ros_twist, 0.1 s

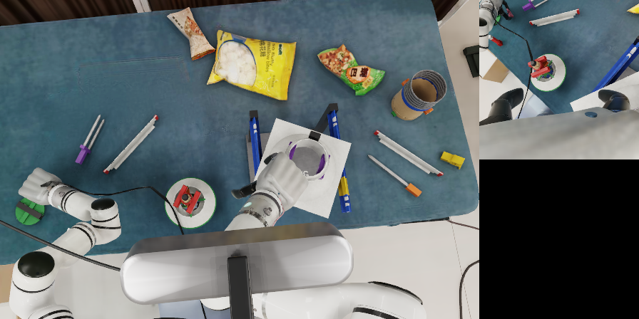R 342 -46 321, 25 52 -82, 62 -74 -28, 89, tips -2 79 137, -11 158 146, -18 69 92, -34 75 80, -50 77 69. L 434 466 4, 14 -9 -99, 56 83 0, 12, tips -3 101 112, 16 115 143, 21 69 88, 37 74 78, 53 78 69. Camera 199 -6 1119, 22 -3 -97, -11 -99 0

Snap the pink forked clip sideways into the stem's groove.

right_twist: {linear: {x: 0.001, y: -0.128, z: 0.061}, angular: {x: 0.01, y: -0.22, z: -0.17}}
right_gripper: {position: 0.096}
right_thumb: {thumb_x: 0.000, thumb_y: 0.000, thumb_z: 0.000}
right_index: {index_x: 0.000, index_y: 0.000, index_z: 0.000}
right_middle: {middle_x: 0.000, middle_y: 0.000, middle_z: 0.000}
right_ring: {ring_x: 0.000, ring_y: 0.000, ring_z: 0.000}
right_little: {little_x: 0.000, little_y: 0.000, little_z: 0.000}
left_twist: {linear: {x: -0.004, y: -0.010, z: 0.001}, angular: {x: -0.05, y: 0.00, z: -0.06}}
left_gripper: {position: 0.000}
left_thumb: {thumb_x: 0.000, thumb_y: 0.000, thumb_z: 0.000}
left_index: {index_x: 0.000, index_y: 0.000, index_z: 0.000}
left_middle: {middle_x: 0.000, middle_y: 0.000, middle_z: 0.000}
left_ring: {ring_x: 0.000, ring_y: 0.000, ring_z: 0.000}
left_little: {little_x: 0.000, little_y: 0.000, little_z: 0.000}
